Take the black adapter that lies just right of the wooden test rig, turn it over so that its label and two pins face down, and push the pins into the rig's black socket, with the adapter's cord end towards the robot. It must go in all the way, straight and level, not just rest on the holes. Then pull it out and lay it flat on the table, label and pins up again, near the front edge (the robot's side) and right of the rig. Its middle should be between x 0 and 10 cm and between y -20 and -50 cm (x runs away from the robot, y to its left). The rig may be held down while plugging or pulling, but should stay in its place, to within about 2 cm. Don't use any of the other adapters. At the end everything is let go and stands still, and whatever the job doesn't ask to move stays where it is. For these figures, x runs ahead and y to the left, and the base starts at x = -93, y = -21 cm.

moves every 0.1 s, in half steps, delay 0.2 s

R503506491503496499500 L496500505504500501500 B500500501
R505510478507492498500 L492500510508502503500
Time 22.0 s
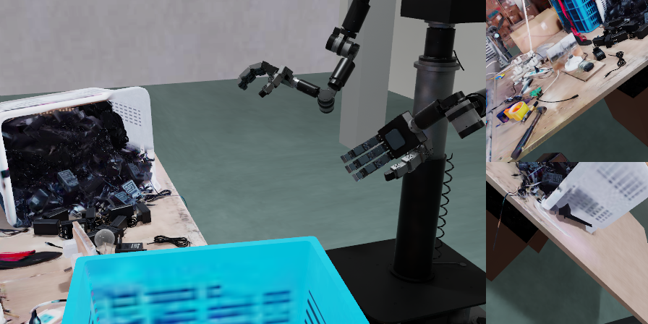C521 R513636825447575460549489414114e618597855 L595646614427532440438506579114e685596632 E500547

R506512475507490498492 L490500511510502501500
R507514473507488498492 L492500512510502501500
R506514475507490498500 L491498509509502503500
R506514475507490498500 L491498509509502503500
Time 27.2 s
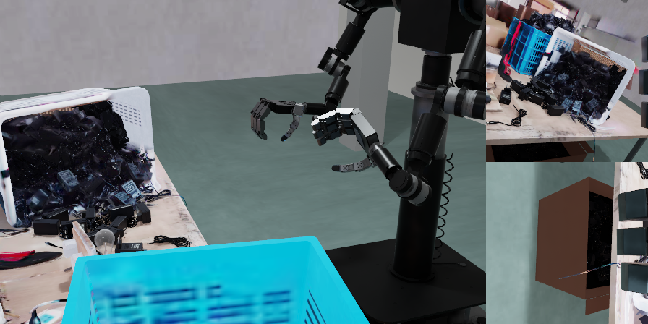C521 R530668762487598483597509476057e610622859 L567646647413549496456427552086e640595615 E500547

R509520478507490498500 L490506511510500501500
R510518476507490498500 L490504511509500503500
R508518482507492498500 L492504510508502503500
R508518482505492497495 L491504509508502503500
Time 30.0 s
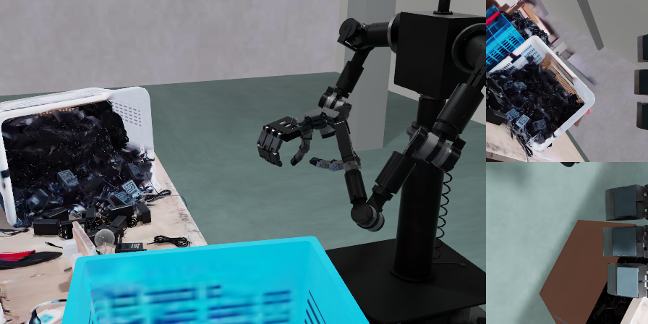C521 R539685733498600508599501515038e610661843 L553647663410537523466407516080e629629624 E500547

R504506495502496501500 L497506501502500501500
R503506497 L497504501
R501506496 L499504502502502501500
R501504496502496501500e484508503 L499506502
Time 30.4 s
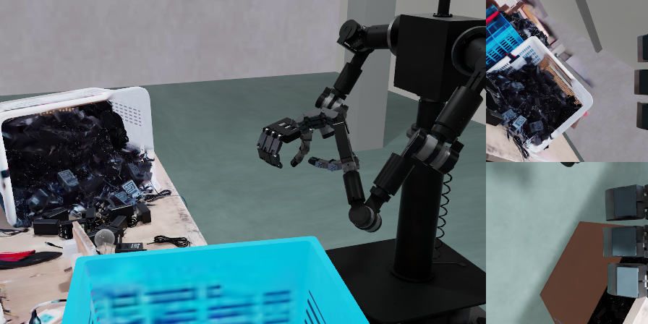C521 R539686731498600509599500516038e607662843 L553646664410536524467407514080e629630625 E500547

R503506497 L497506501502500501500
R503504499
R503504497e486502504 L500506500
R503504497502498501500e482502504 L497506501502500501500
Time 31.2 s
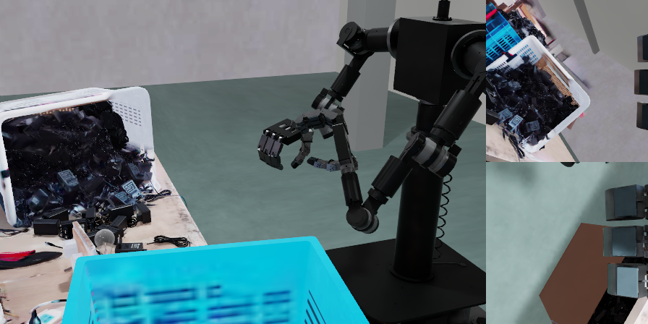C521 R539687730498599510598500519038e602664842 L552647664410535526467406512080e628633625 E500547

R500506500 L499504502
R503504499 L499502502502500501500
Re488502504 L500504500
Re488502504 L499504497
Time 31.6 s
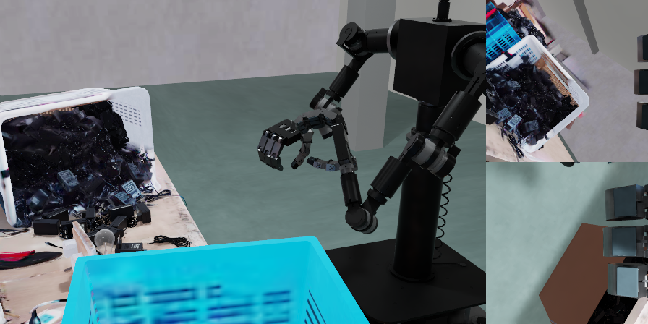C521 R540687729498599511598500520038e600665843 L552647665410534527468406511080e628634626 E500547

R497502503
hold
hold
hold
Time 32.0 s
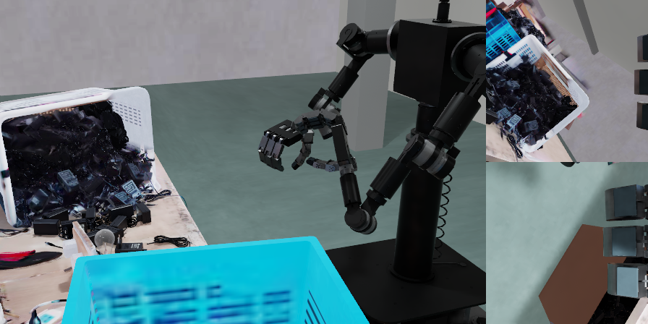C521 R540688728498599511598499520038e599665843 L551647665410534527468406511080e628634626 E500547

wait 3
B505502500
B509504499
B514506499
B517508499
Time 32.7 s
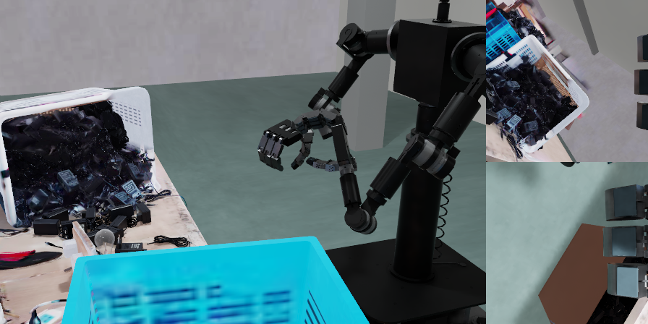C521 R540688729498599511598500520038e598665843 L551647665410534527468406510080e627634625 E500547

B517508499
B517508498
B517508498
B517508498
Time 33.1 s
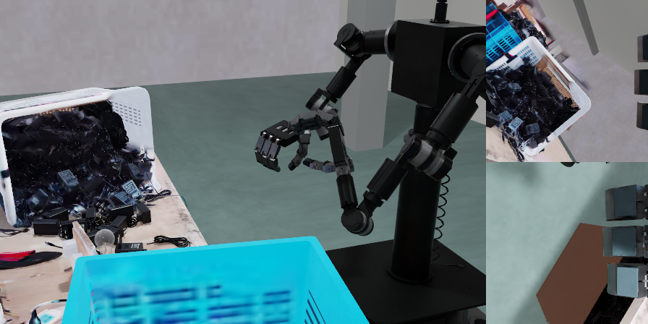C521 R536688726498599511598500520038e595665840 L548647662410534527468406510080e624634623 E500547

B518509498
B518509498
B518509498
B518509498
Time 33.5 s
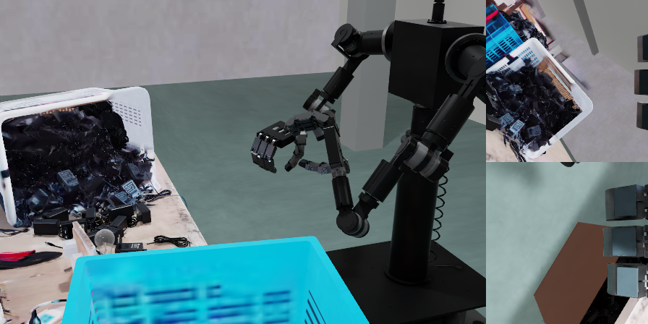C521 R533688723498599511598500520038e592665837 L544647659410534527468406510080e620634620 E500547

B517508498
B517508498
B517508498
B517509498
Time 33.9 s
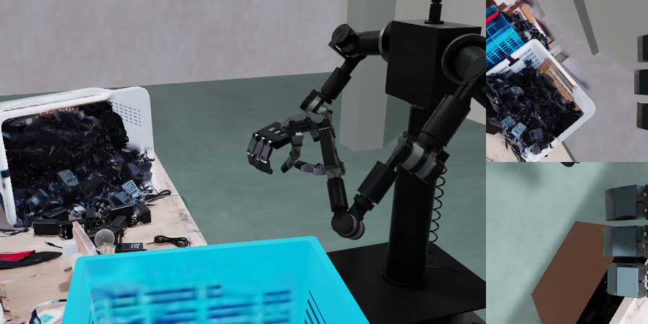C521 R529688720498599511598500520038e588665834 L540647656410534527468406511080e616634617 E500547

B518509498
B518509498
B518509498
B517508498
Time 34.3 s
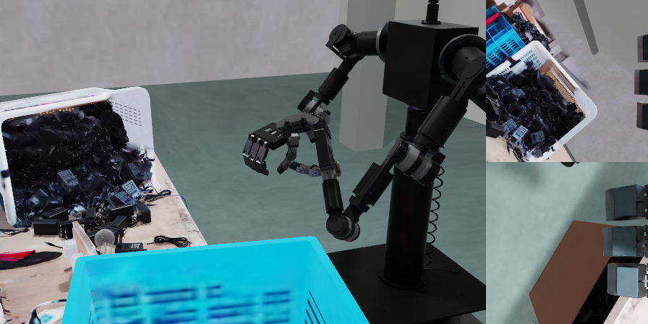C521 R525688717498599511598500519038e585665831 L536647653410534528468406511080e612634613 E500547

B517508498
B517508498
B517509498
B517509498
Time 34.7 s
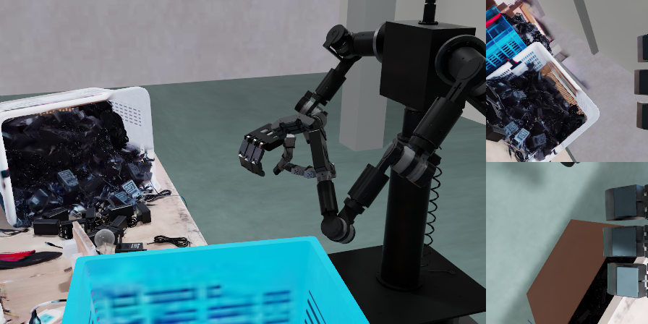C521 R521688714498599511598500519038e582665828 L532647651410534528468406511080e608634610 E500547

B518509498
B518508498
B518508498
B517508498
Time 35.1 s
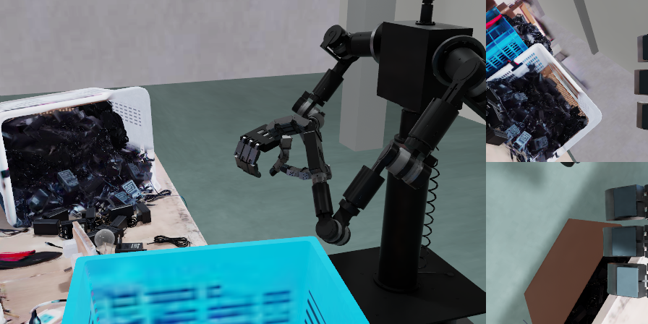C521 R518688712498599511598500519038e578665825 L528647648410534528468406511080e604634607 E500547

B517509498
B517509498
B517509498
B518509498
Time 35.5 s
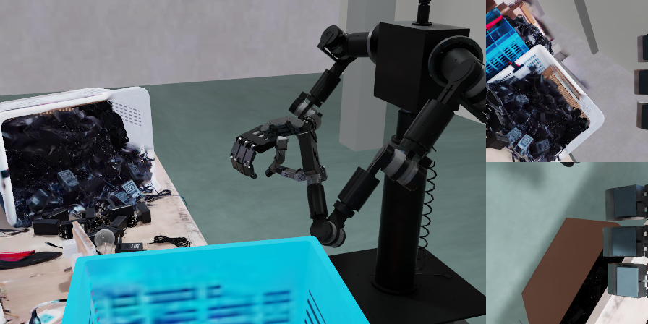C521 R514688709498599511598500518038e575665822 L524647645410534528468406511080e600634604 E500547

B518508498
B518508498
B518508498
B517509498
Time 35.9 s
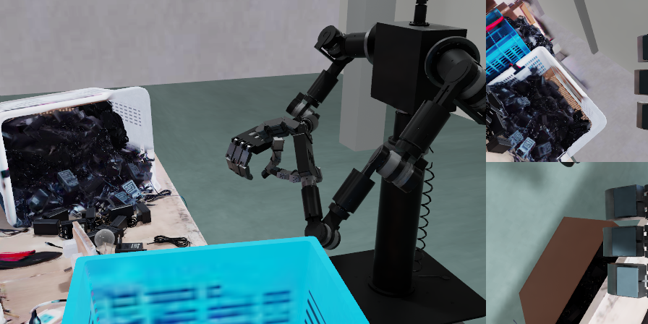C521 R510688706498599511598500518038e571665819 L520647642410534529468406511080e596634601 E500547

B517509498
B517509498
B517509498
B517508498
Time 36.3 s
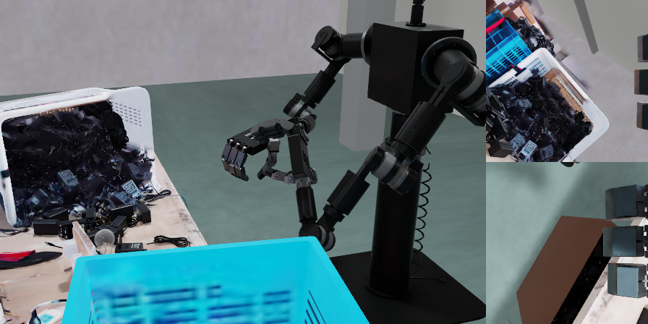C521 R507688703498599511598500518038e568665816 L517647639411534529468406511080e592634598 E500547

B518508498
B518508498
B518509498
B517509498
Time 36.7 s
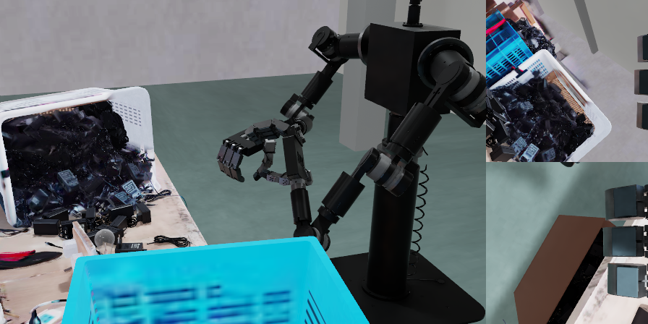C521 R503688700498599511598500518038e565665813 L513647636411534529468406511080e588634595 E500547

B517509498
B517508498
B517508497
B518508497
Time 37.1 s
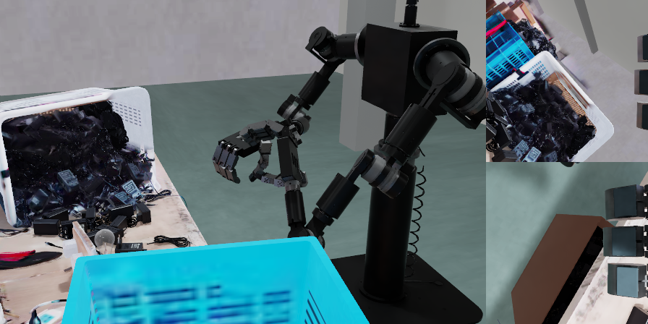C521 R499688698498599511599500517038e561665810 L509647633411534530468406511080e584634592 E500547

B518509498
B518509498
B517509498
B517509498
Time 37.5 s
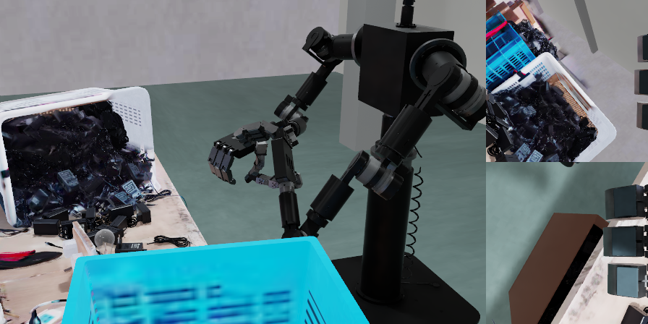C521 R495688695498599511599500517038e558665807 L504647631411534530468406512080e579634589 E500547

B517508498
B517508498
B518508498
B518509498
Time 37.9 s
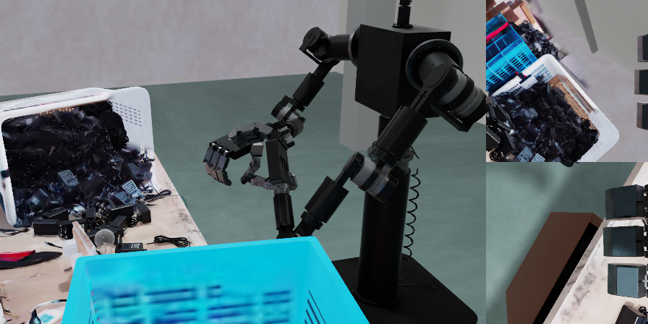C521 R491688692498599511599500517038e554665804 L500647628411534530468406512080e575634586 E500547

B518509498
B517509498
B517509498
B517508498
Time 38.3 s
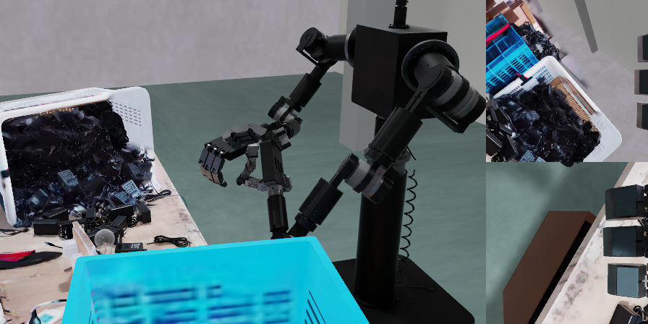C521 R487688689498599511599500516038e551665801 L496647625411534531468406512080e571634583 E500547

B517508498
B518508498
B517509498
B517509498
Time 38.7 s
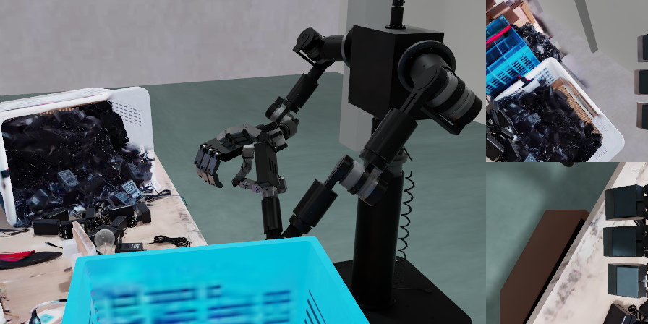C521 R484688687498599511599500516038e547665798 L492647622411534531468406512080e567634580 E500547

B517509498
B518508498
B518508498
B518508498
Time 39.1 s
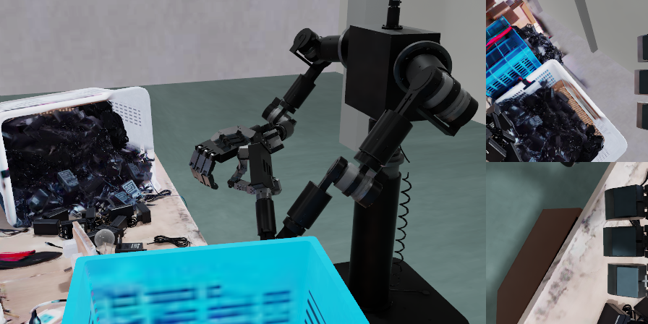C521 R480688684498599511599500516038e544665795 L488647620411534531468406512080e563634577 E500547

B518509498
B517509497
B517509497
B517509498
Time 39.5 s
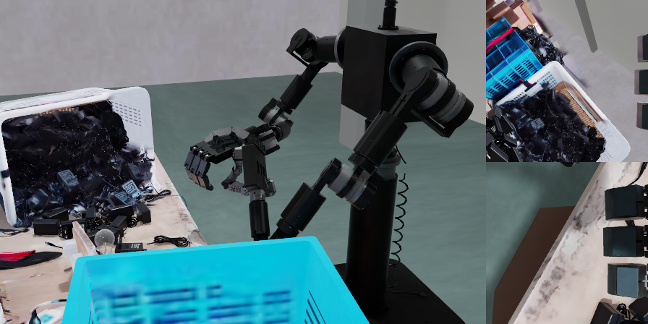C521 R476688681498599511599500515038e540665792 L484647617411534531468406512080e559634574 E500547

B517508498
B517508498
B517508498
B517509498
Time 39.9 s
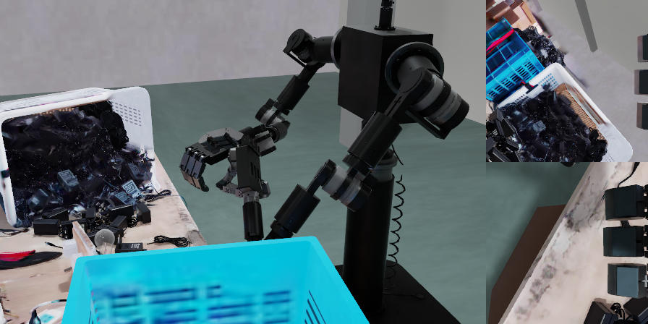C521 R472688679498599511599500515038e537665789 L480647614411534532468406512080e554634571 E500547

B518509498
B518509498
B518509498
B518508498
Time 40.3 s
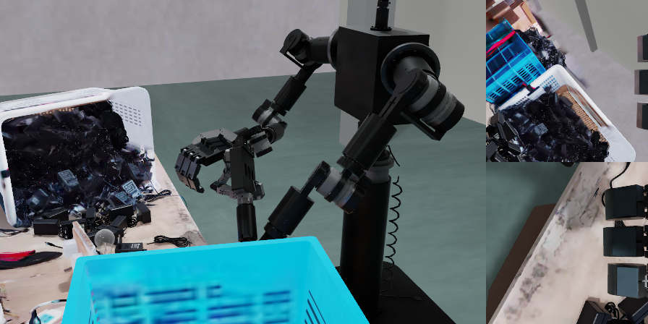C521 R468688676499599511599500514038e534665787 L476647612412534532468406512080e550634568 E500547

B517508498
B517508498
B517509498
B517509498
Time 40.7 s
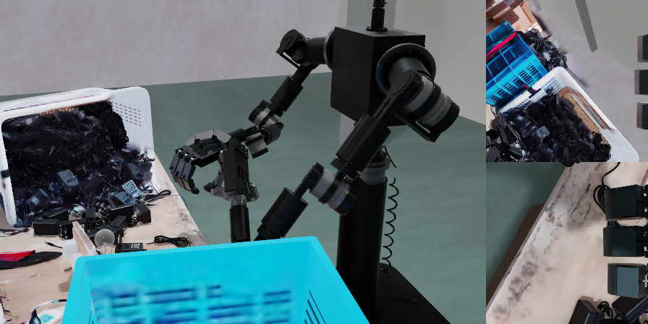C521 R464688673499599511599500514038e530665784 L472647609412534532468406512080e546634565 E500547

B517509498
B517509498
B517508498
B518508498
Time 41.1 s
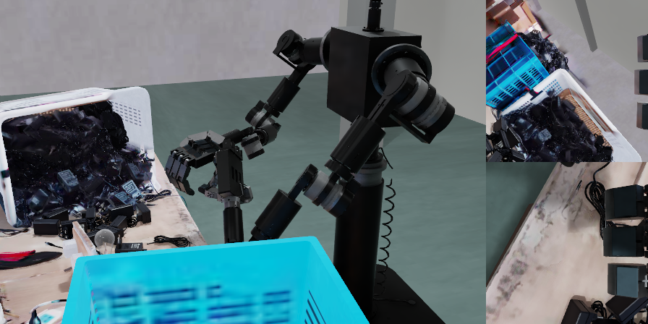C521 R461688671499599511599500514038e527665781 L468647606412534533468406512080e542634562 E500547

B518508498
B518509498
B518509498
B517509498
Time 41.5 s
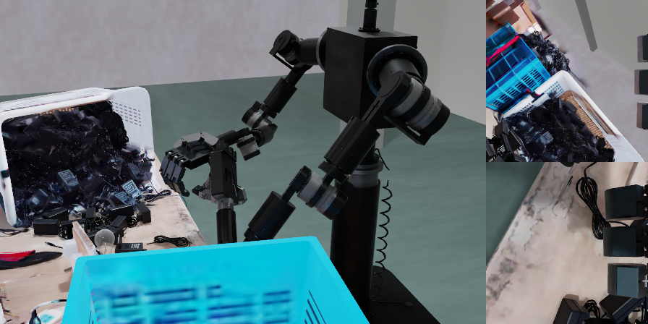C521 R457688668499599511599500514038e523665778 L464647604412534533468406513080e537634559 E500547

B517509498
B517508498
B517508498
B517508497
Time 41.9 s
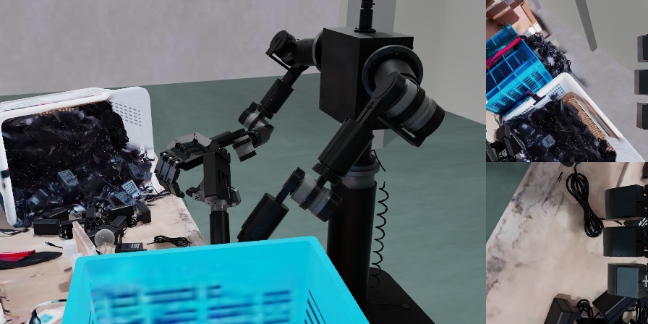C521 R453688665499599511599500513038e519665775 L460647601412534533468406513080e533634556 E500547

B517509497
B517509498
B518509498
B518509498
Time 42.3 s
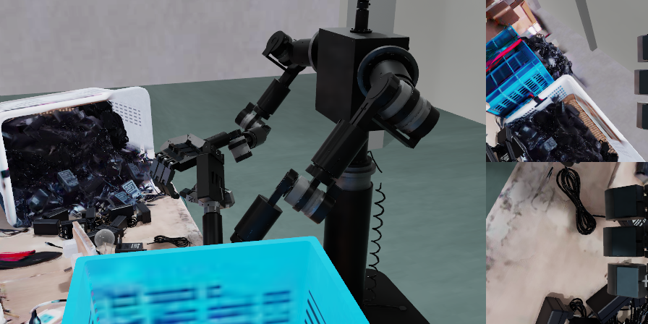C521 R449688663499599511599500513038e516665772 L456647599412534534468406513080e529634554 E500547

B518509498
B518508498
B517508498
B517508498
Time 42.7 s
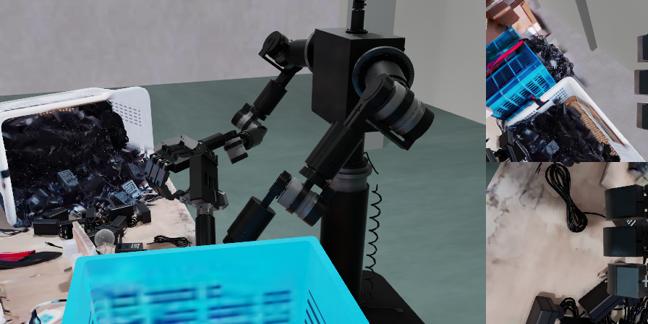C521 R445688660499599511599500512038e512665770 L451647596412534534469406513080e525634551 E500547

B517509498
B517509498
B517509498
B518509498
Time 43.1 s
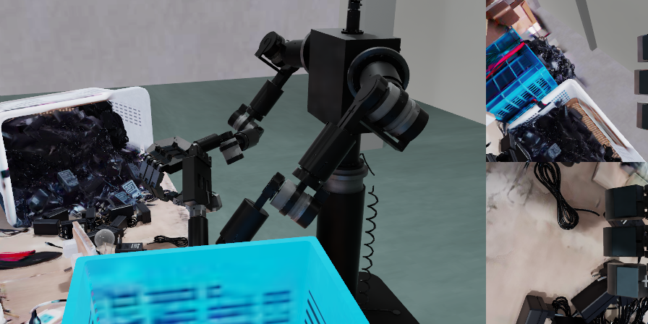C521 R441688658499599511599500512038e509665767 L447647593412534534469406513080e520634548 E500547

B518508498
B518508498
B517508498
B517509498
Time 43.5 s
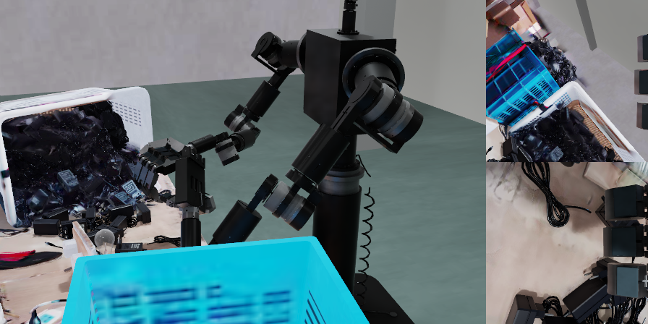C521 R437688655499599511599500512038e505665764 L443647591412534534469406513080e516634545 E500547

B517509498
B517509498
B518509498
B518509498
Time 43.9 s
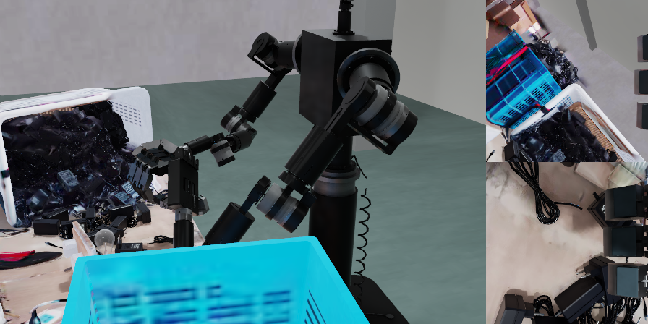C521 R433688653499599511599500512038e502665761 L439647588413534535469406513080e512634542 E500547

B518508498
B517508498
B517508498
B517509498
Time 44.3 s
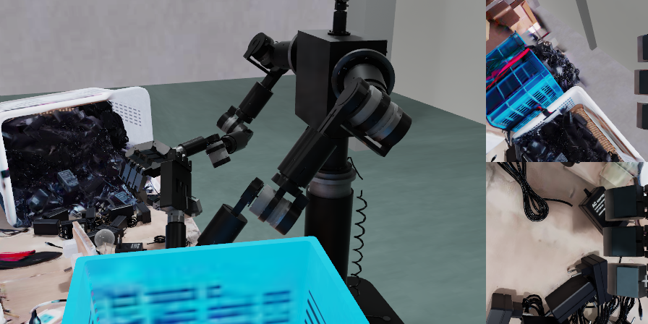C521 R429688650499599511599500511038e498665758 L435647585413534535469406513080e507634539 E500547

B517509498
B517509498
B517509498
B517508497
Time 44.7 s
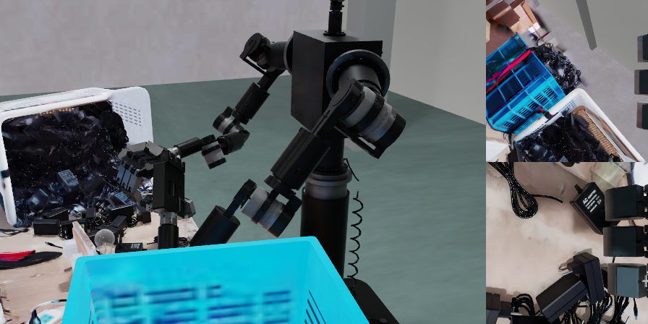C521 R425688648499599511599500511038e495665756 L431647583413534535469406513080e503634537 E500547

B517508498
B518508498
B518509498
B518509498
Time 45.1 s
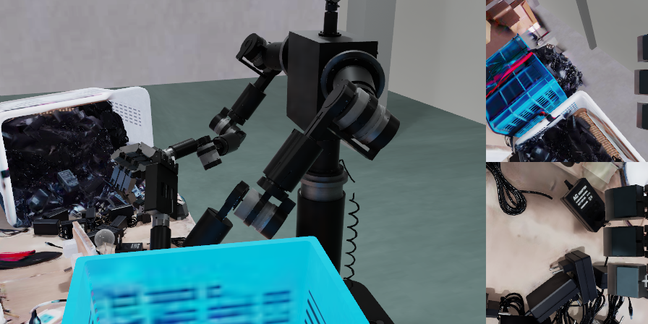C521 R421688645499599511599500511038e491665753 L427647581413534536469406514080e499634534 E500547

B517509498
B517509498
B517508498
B517508498
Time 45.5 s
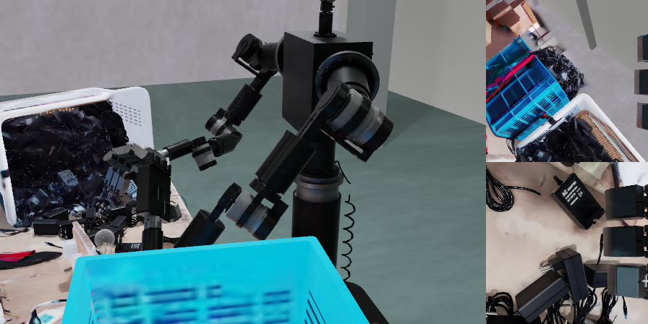C521 R417688643499599511599500510038e487665750 L422647578413534536469406514080e494634531 E500547

B518508497
B518509497
B518509498
B513507498
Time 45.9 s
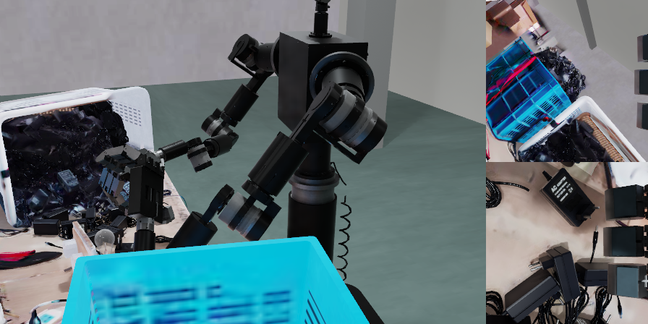C521 R413688640499599511600500510038e484665748 L418647576413534536469406514080e490634528 E500547

B508505499
hold
hold
hold
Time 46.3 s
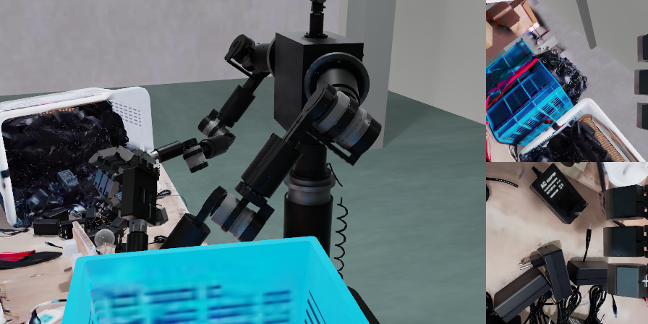C521 R410688638499599511600500510038e481665745 L415647574413534536469406514080e487634526 E500547

hold
R498512498 L511500506
R497524495502500500500 L520498512
R498516498 L516494510
R499512494 L509496506
R497518493502500500500 L507498504
